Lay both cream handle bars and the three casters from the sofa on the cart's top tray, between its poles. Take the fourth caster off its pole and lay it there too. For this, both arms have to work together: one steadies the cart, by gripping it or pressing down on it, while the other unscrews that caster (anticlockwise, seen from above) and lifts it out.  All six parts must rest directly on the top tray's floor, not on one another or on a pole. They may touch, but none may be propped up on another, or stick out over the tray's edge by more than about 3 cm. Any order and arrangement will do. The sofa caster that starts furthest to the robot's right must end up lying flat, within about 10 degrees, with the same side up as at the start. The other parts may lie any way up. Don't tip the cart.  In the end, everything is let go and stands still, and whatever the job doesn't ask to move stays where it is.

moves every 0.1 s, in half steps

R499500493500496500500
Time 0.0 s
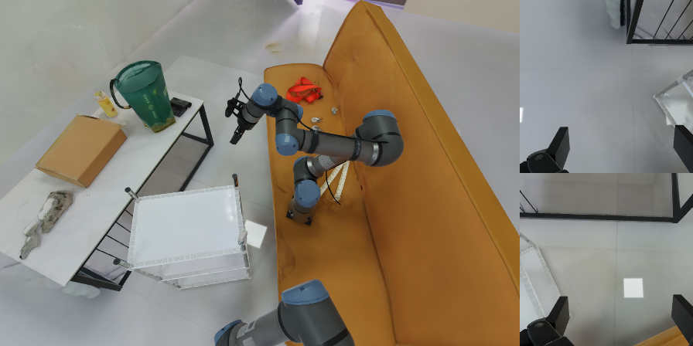C558 R470710424457589516532499595088 L398709214457589516534500594088

R495500473500482497500
R492498442500462494500
R491494412500442492500
R492492391500428492500
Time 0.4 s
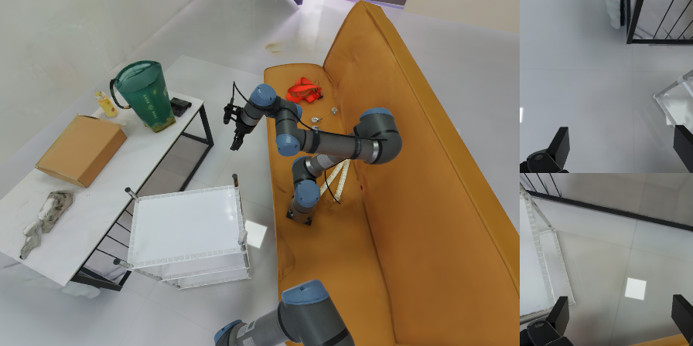C558 R468709413458590505507498600088 L398709214457589516534500594088

R497488377500418492500
R506486368500412494500
R514482365499410496500
R523480371497412500500
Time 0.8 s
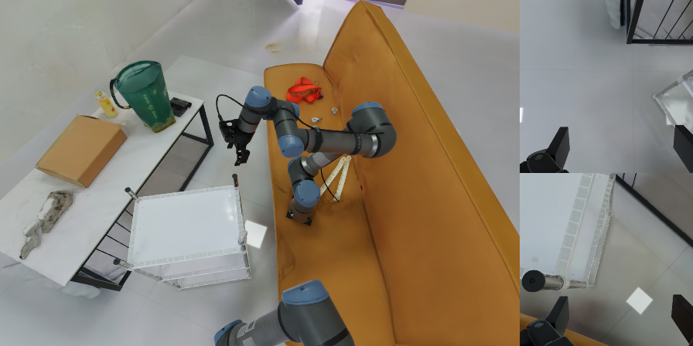C558 R470707389465592482454499589088 L398709214457589516534500594088

R527478384496420501500
R527480404497432503500
R525482426497448503500
R516488455497466503500
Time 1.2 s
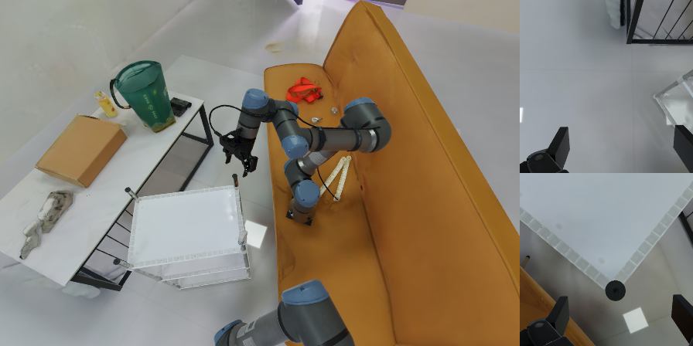C558 R474704373474591468422500563088 L398709214457589516534500594088

R508494480499486501500
R501498496
hold
hold
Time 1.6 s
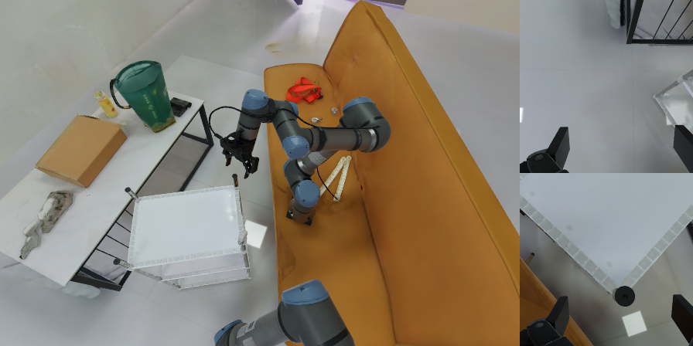C558 R475703371475591467420500560088 L398709214457589516534499594088

hold
L501500504
L502496518499506499500
L505492538499516496500
L508486561497524494500
L515484579496532493500
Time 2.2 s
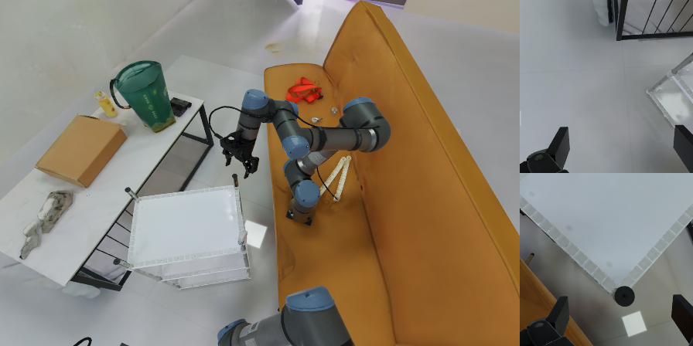C558 R475703371474591467420500560088 L399708221461590519543500590088

L522480597494538492500
L532478610493544490500
L542476623491548489500
L554476631489554489500
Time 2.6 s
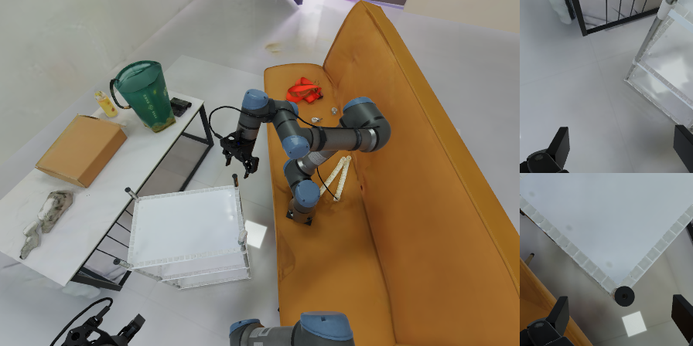C558 R475703371474591467420500560088 L405704242473593524566500575088

L565474636487558490500
L579474639486560492500
L593474639486562492500
L606474637483564492500
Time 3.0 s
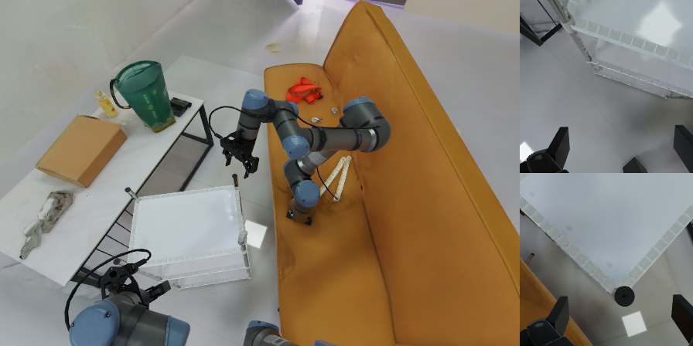C558 R475703371474591467420500560088 L420699267488597523589501545088

L619476630482566493500
L629476623482564496500
L636478610483564497500
L641480599484562499500
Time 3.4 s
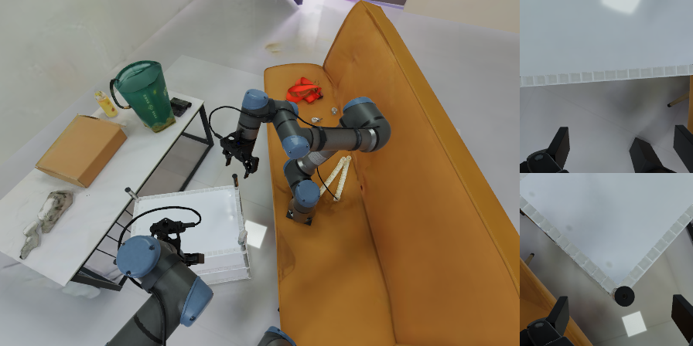C558 R475703371474591467420500560088 L443695288498599515600501506088

L641482585484560499500
L639484572484554502500
L631486558486550503500
L624490545489544503500
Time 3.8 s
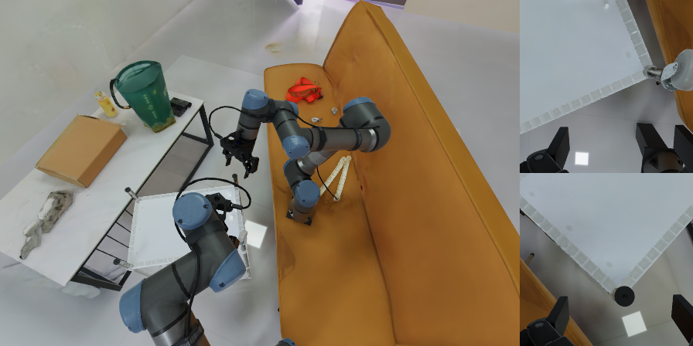C558 R475703371474591467420500560088 L468693301501600505596500472088

L606490534490538502500
L588492524492532503500
L565494516494524503500
L540498508497514503500
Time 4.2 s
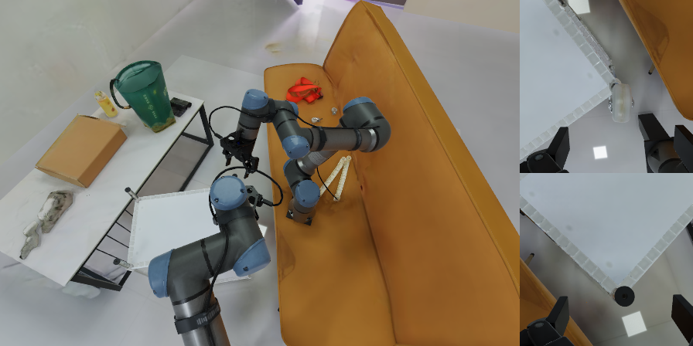C558 R475703371474591467420500560088 L483692305500600500589500455088

L518498504
L504498501
hold
hold
hold
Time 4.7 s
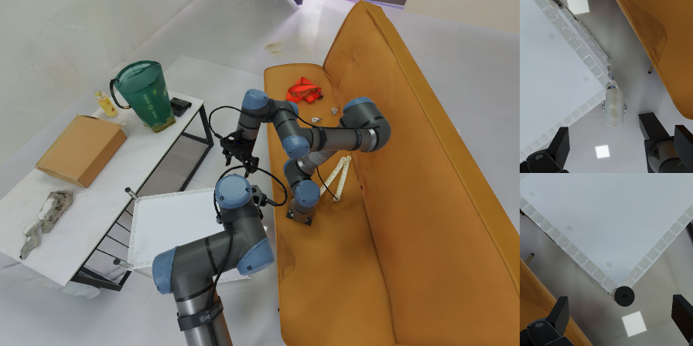C558 R475703371474591467420500560088 L484691305500600500589500453088

R493508499500500500491 L496510501500500500489
R487514496500500500491 L494520503500500500489
R484524496499500499483 L493530501500500500478
R487526496499498499491 L496528501500498500488
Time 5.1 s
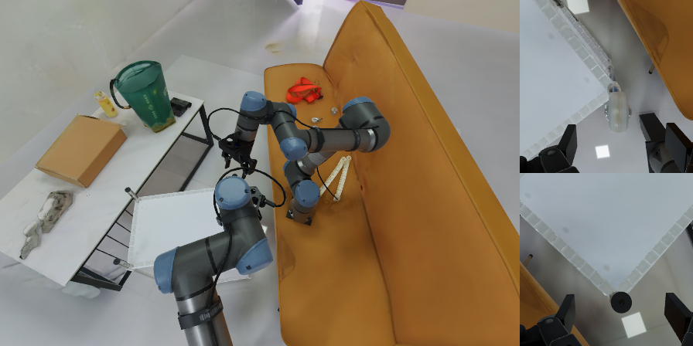C558 R473705371474591466420500560074 L484695306500600500588500453072

R493530499499498499483 L497528500500498500478
R496530499500500500491 L497528500500498500489
R497530500501500499483 L499530499500500500479
R500528500501500499492 L499530499500500500489
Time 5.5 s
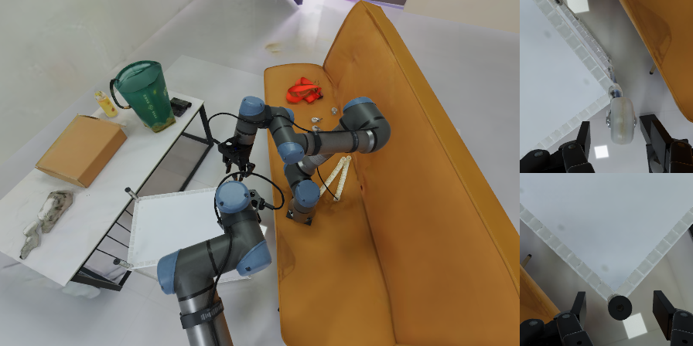C558 R472710370475591466420500560056 L483700306500600500589500454050

R500528500500500500484 L500518500500500500489
R500530500500500500492 L500506500
R500520500500500500460 L500498500500500500460
R500510500500500500460 L500500500500500500460
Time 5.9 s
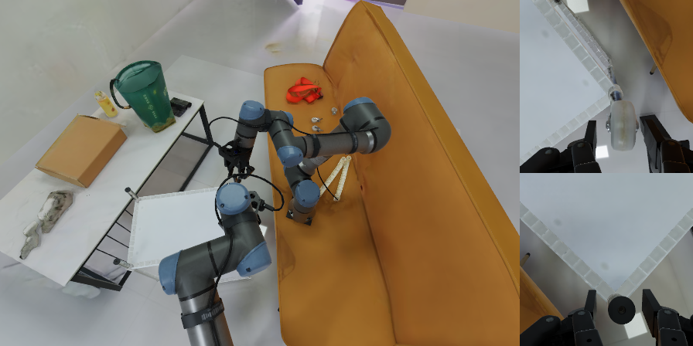C558 R472714370475591466420500560034 L483702306500600499589500454036

R500504500500500500460 L500500500500500500460
R500502500500500500475 L500500500500500500473
R500502500501500499480 L500500500500500500476
R500502500501500499480 L500500500500500500476
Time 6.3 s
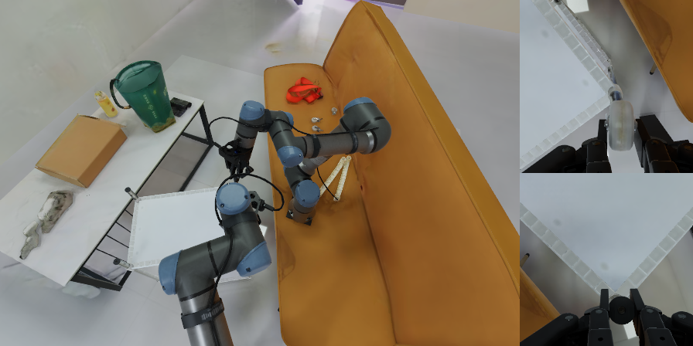C558 R472714370474591466420500560020 L483702306500600499589500454025

R500502500500500500480 L500502500500500500476
hold
L500500500500468500490
L500500500500436500490
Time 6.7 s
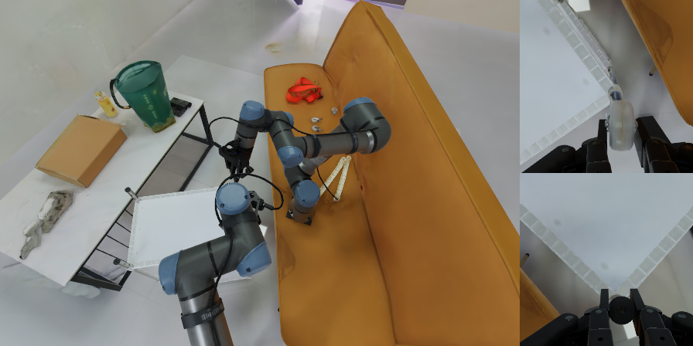C558 R472714370474590466420500560020 L483702306500600499593500463025

L500500500500394500490
R500500500 L500500500500500500490
L500500500500500500490
L500500500500534500490
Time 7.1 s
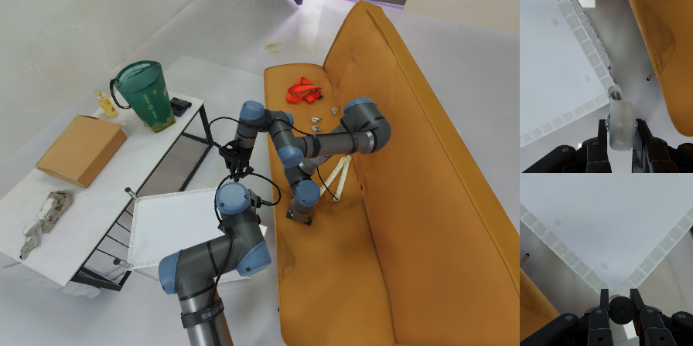C558 R472714370474590466420500560020 L483702306500600499595500468025

L500500500500506500490
hold
hold
L500500500500484500490
L500500500500468500490
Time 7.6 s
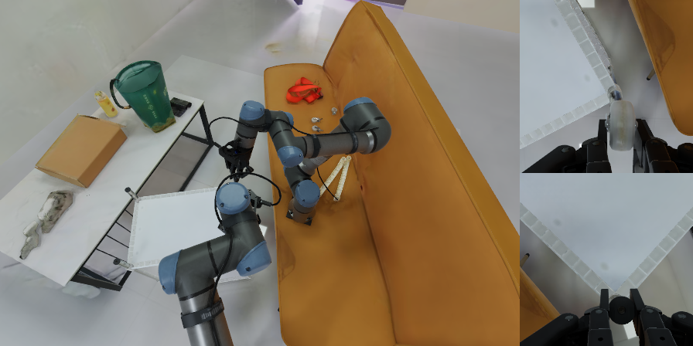C558 R472714370474590466420500560020 L483702306500600499596500471025

L500500500500454500490
L500500500500454500490
L500500500500454500490
L500500500500454500490
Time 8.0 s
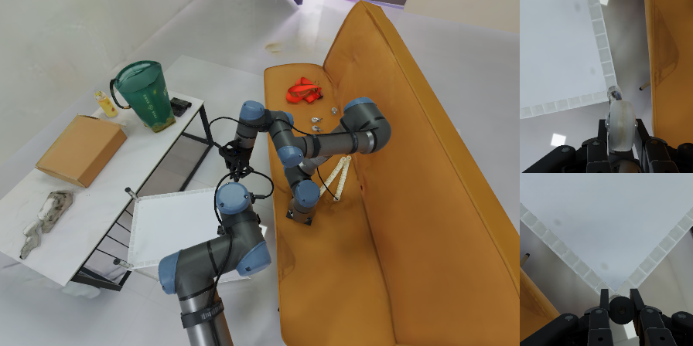C558 R472714370474590466420500560020 L483702306500600499600500500025

L500500500500454500490
L500500500500454500490
L500500500500454500490
L500500500500454500490
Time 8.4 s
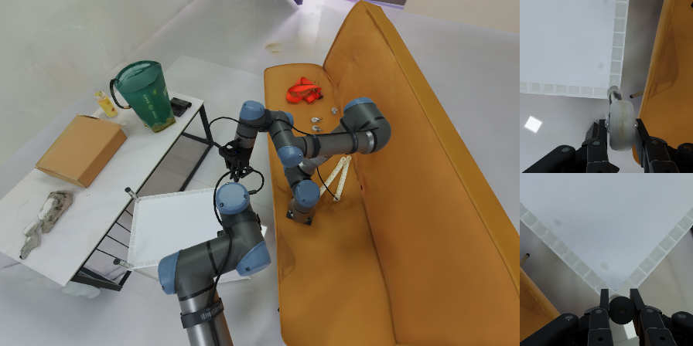C558 R472714370474590466420500560020 L483702306500600499596500529025

L500500500501454499490
L500500500501454499490
L500500500501454499490
L501500501500454500490
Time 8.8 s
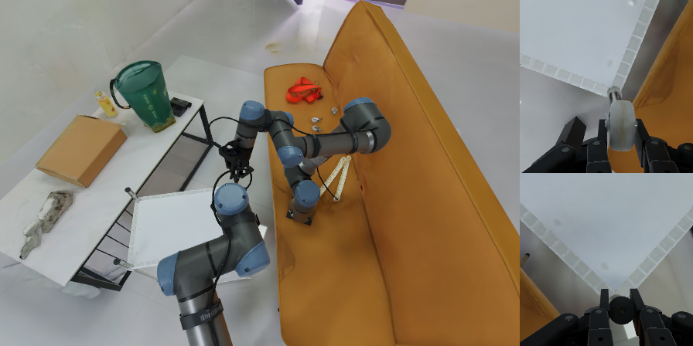C558 R472714370474590466420500560020 L483702306501600499584500555025

L503498500500454500490
L503496500500454500490
L501496501500456500490
L501494501500456500490
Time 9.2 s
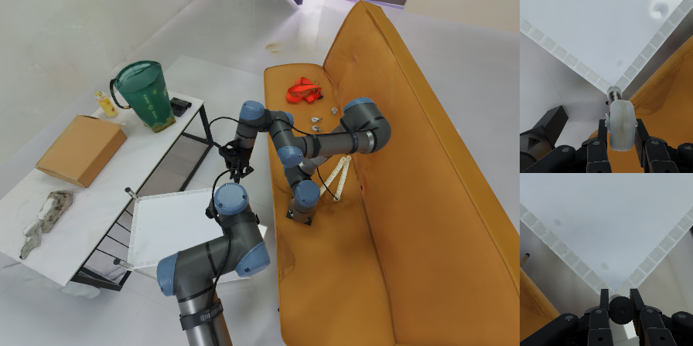C558 R472714370474590466420500560020 L483701305500600499564500577025

L501494501501454499490
L501492501501454499490
L501492501501454499490
L501490501500454500490
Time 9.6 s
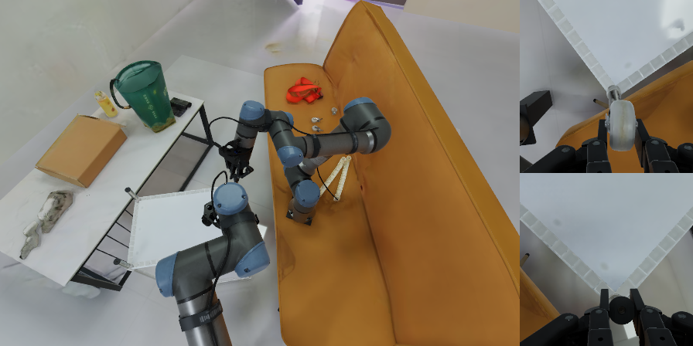C558 R472714370474591466420500560020 L483700305501600500540500592025

L501486501500454500490
L501484501500456500490
L501488501500472500490
L501490501500484500490
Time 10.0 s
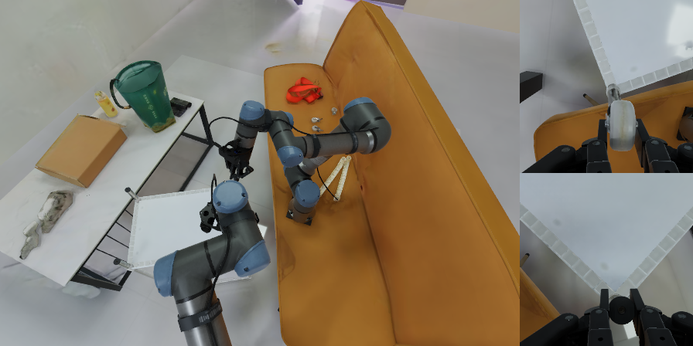C558 R472714370474591466420500560020 L483698306501600500517500598025

L501488501500494500490
L500486500500492500490
L501488499500492500490
L500490500
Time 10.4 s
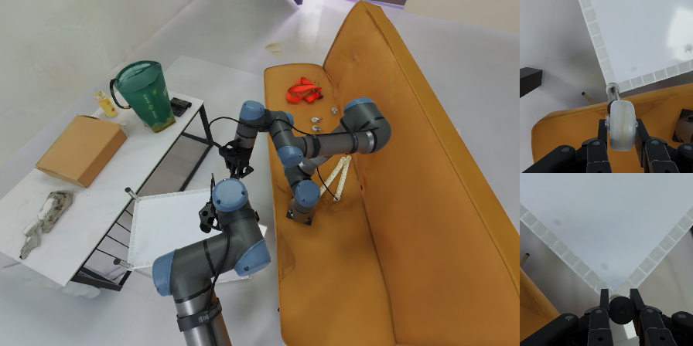C558 R472714370474591466420500560020 L483696306501600500513500599025

L500490500
L500492500
L500492500
L500492500
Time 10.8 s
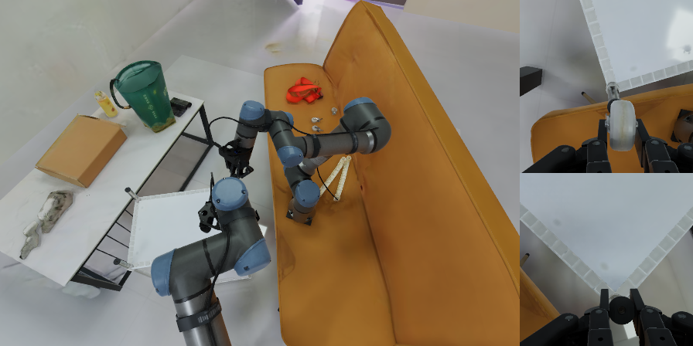C558 R472714370474591466420500560020 L483694306501600500512500599025

L500492500
L500494500
L500494500
hold
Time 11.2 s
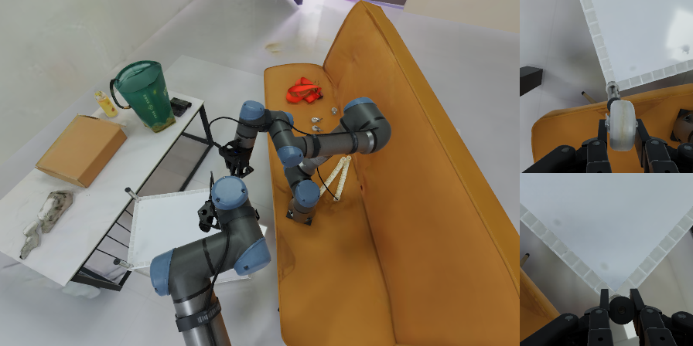C558 R472714370474590466420500560020 L483693306501600500512500599025

L500496500
L500496500
L500494500
L500494500
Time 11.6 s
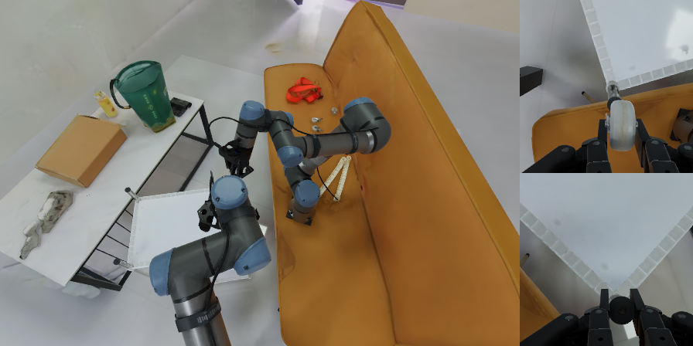C558 R472714370474590466420500560020 L484692306501600500512500599025

L500494500
L500494500
L500494500
hold
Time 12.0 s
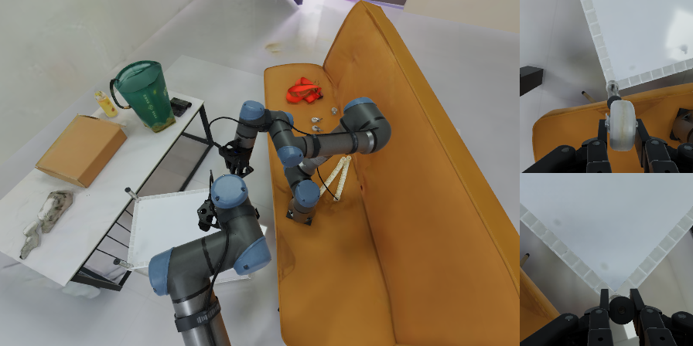C558 R472714370474590466420500560020 L484691306501600500512500599025

hold
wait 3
L494504511501496496490
L475518540506484489490
L443536578510464476490
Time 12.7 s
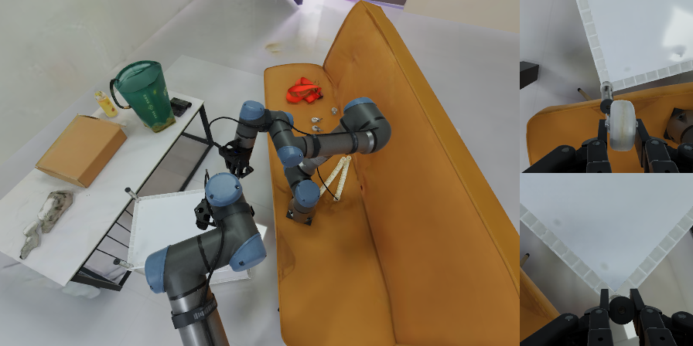C558 R472714370474590466420500560020 L481693310505600502506498600025

L405554611515446464490
L364564633519432455490
L325568639523424447490
L286568630528418443490
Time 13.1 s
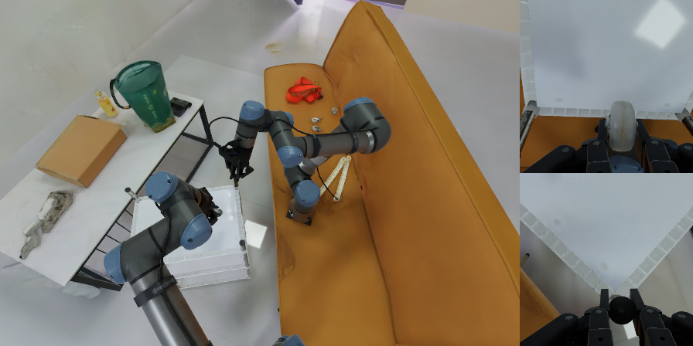C558 R472714370474590466420500560020 L456704333529593522463490592025

L258562607530418443490
L242554578531420446490
L247546544529428450490
L272536515528440457490
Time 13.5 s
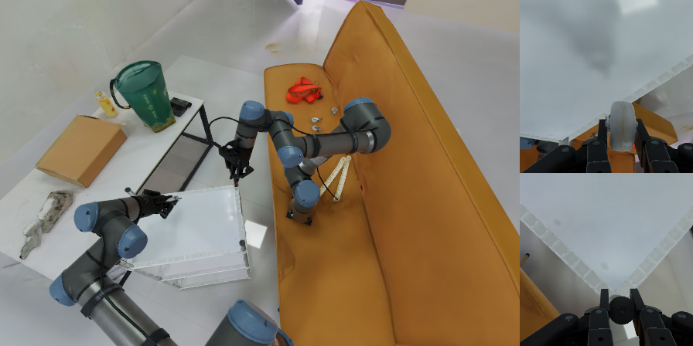C558 R472714370474590466420500560020 L411713346538574555422495562025

L319526496524454467490
L383518491515472479490
L448510494506488491490
L487504499
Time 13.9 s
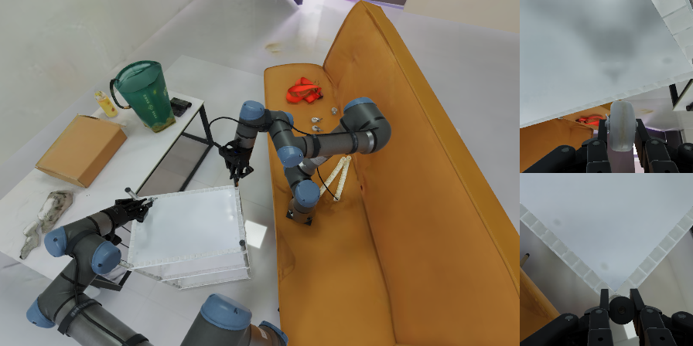C558 R472714370474590466420500560020 L391716345537564567412501548025

hold
hold
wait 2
L500510500
R500498500 L500520500
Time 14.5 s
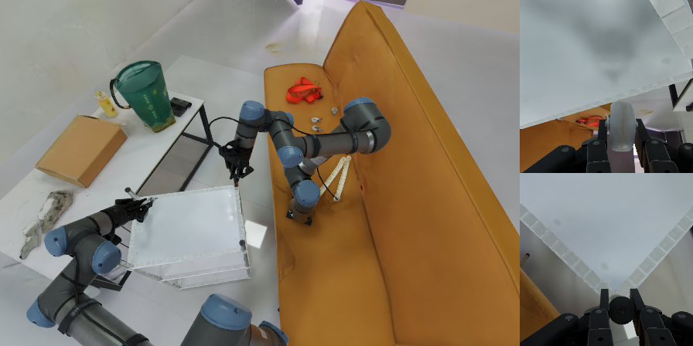C558 R472714370474590466420500560020 L391717345536565567412500548025

R500500500500500500528 L500530500
R500500500500500500528 L500530500
R500500500500500500528 L500526500
R501500501500500500518 L501520499
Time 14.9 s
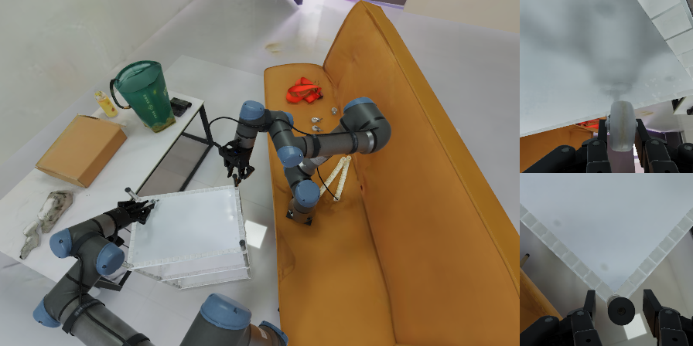C558 R472714370474590466420500560046 L391721345536565567412500548025

L500512500501500499520
L500508500501500499520
R501490501 L500502500500500500520
R501480501 L499502499500500500513
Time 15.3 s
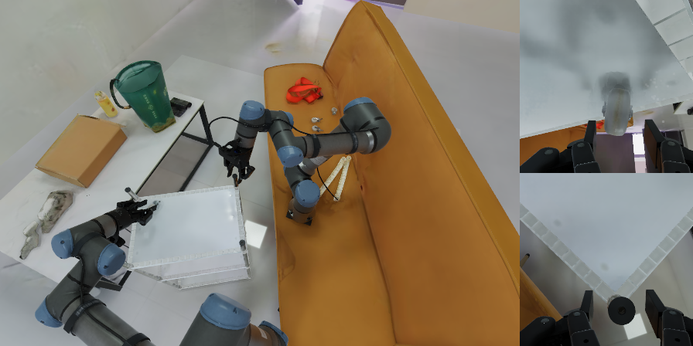C558 R472713370474590466420500560048 L391722346537564567412500548044

R500470500
R500470500
R500480500
R500480500 L499492499
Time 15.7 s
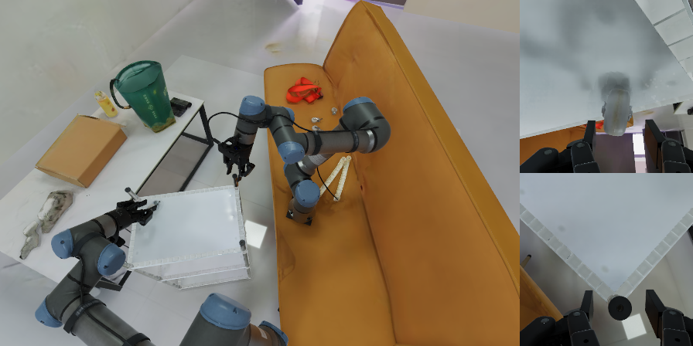C558 R472709370474590466420500560048 L391722346537564567412500548045

R500478500 L499482499
R500470500 L499472499
R499470501 L501470499
R499470501 L501468499
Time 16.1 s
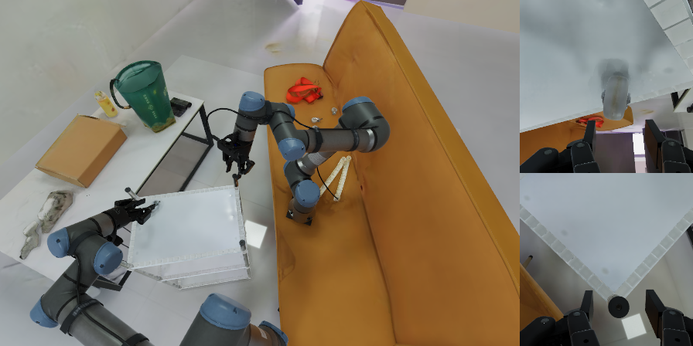C558 R472704370474590466420500560048 L391718345537564567412500548045

R499470501 L501466499
R501470501 L500466500
R501470501 L500466500
R501480501 L500478500
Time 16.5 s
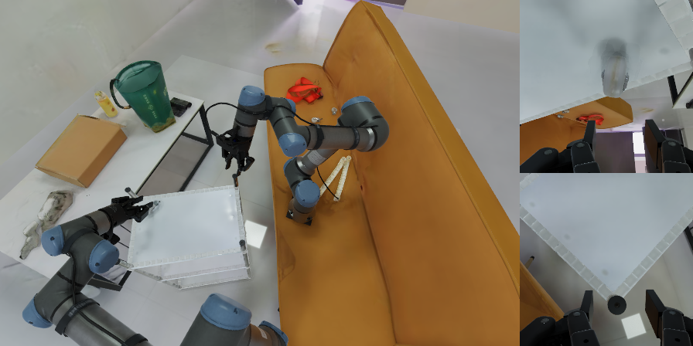C558 R472699370474590466420500560048 L391713346537564567412500548045

R500492500 L501490499
hold
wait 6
L491490475497496503500
L472466408489492509500
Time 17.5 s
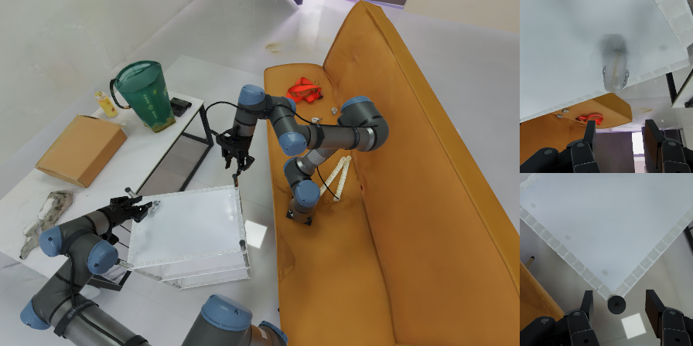C558 R472698370474590466420500560048 L390711343535565567412500547045

L460436312478484517500
L469412226468480522500
L486438302476486516500
L517438279472486514500
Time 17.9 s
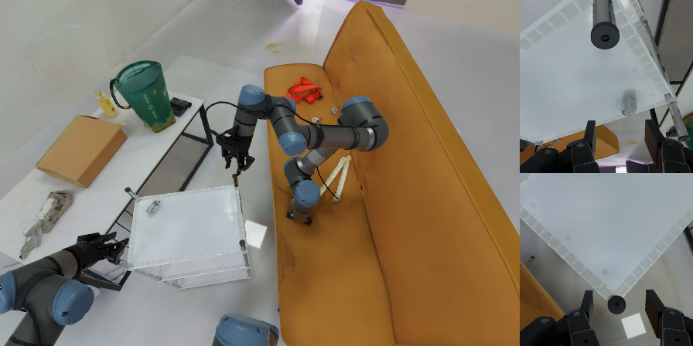C558 R472698370474590466420500560048 L385699304521578558408497538045

L555438252468484513500
L554442279472486512500
L581454308472488506500
L604462325470490502500
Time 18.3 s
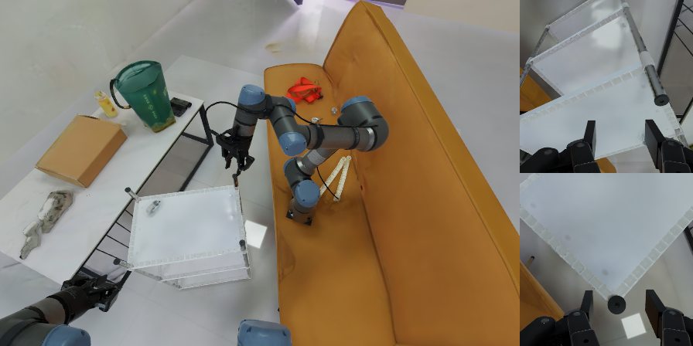C558 R472698370474590466420500560048 L397689265512589544405497531045

L632456299466488503500
L596476379477494500500
L545492449489496500500
L511500489
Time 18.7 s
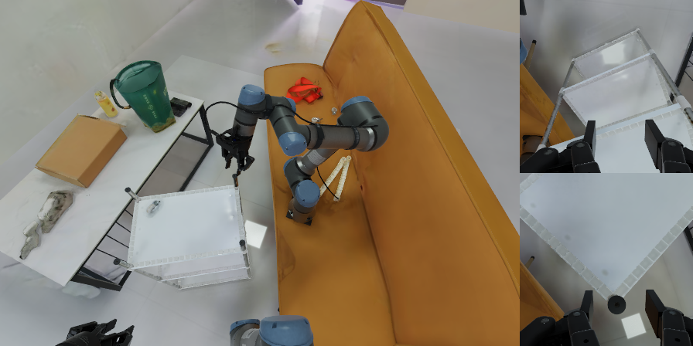C558 R472698370474590466420500560048 L412684244509594533403500526045

hold
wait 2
R499502504500502500500
R496508518501508499500
R491520538500518497500
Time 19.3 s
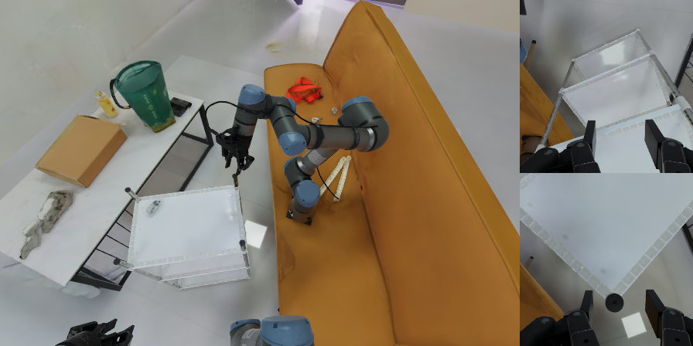C558 R472699372474591467422500562048 L412685244509594532403500526045

R488532561501530496500
R488542584500540494500
R493550605501548493500
R499560624500556494500
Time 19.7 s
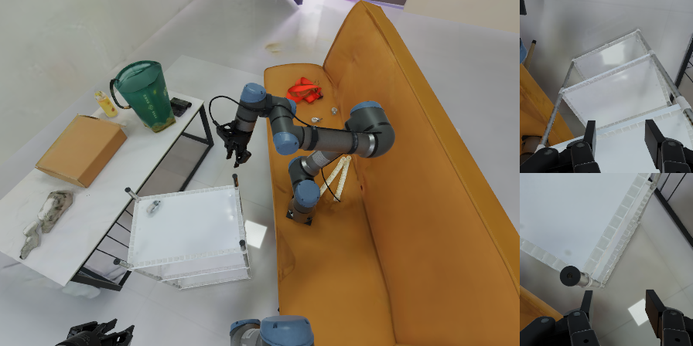C558 R470707388469592475440502580048 L412685244509594532403500526045

R509570640501564493500
R524576655500570492500
R546580665498576490500
R567586672497580492500
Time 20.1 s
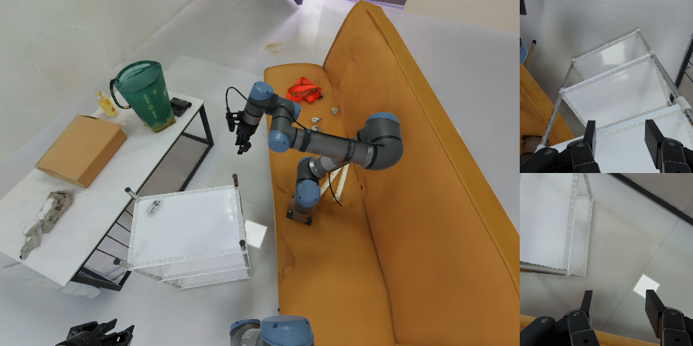C558 R475720416466593489481504598048 L412685244509594532403500526045

R590592672497586492500
R615596668497588492500
R639600658497592492500
R663600645497594492500
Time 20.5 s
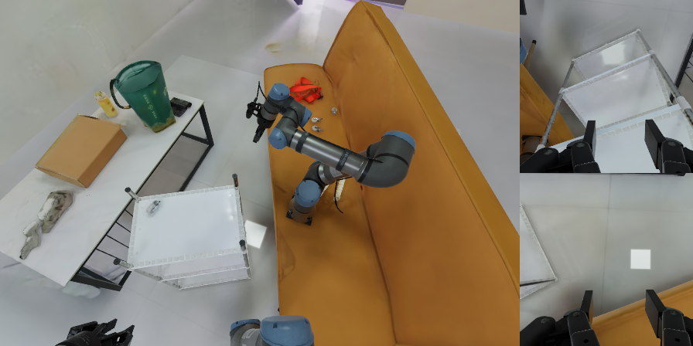C558 R496738446470595506536506593048 L412685244509594532403500526045

R681600624496596493500
R698600601496596493500
R709598573496594493500
R714596547496592493500
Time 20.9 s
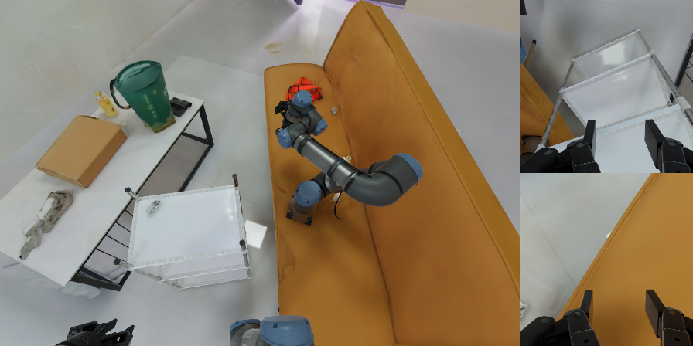C558 R532755463482597518583505556048 L412685244509594532403500526045

R714592519496590496500
R708590493496590496500
R698584469496586496500
R683578450496580496500
